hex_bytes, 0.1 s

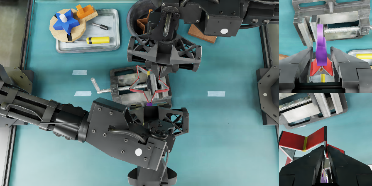R 39 475 161, -2 98 -21, 98 -2 -17, 3. L 14 495 72, 1 92 39, -100 2 -1, 25. Camera 674, -2 97 23, 100 2 0

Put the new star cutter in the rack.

800800800800800800FFF7F87FD8027FC7F9807FFF
